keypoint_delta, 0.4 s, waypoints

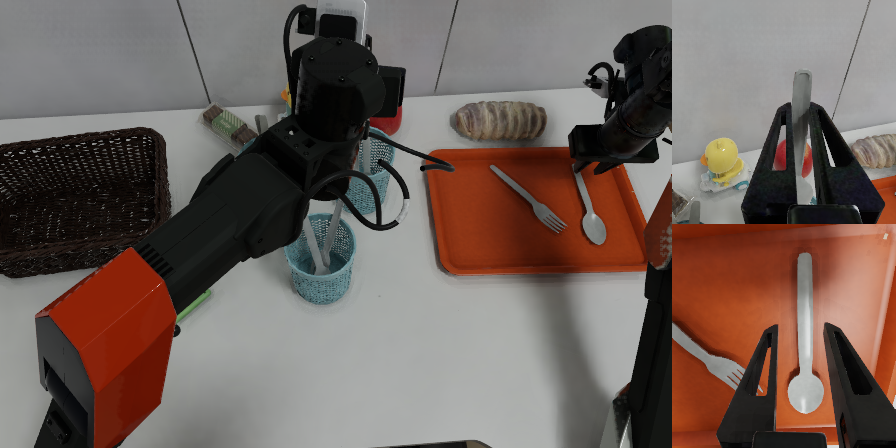R 387 612 446, 1 99 16, 100 0 -5, 26. L 25 367 434, 21 13 97, 98 -5 -20, 9. Camera 661, 0 87 49, 100 0 0

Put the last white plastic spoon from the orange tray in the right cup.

R503510504493500497502500496 L499499499493499502511498498
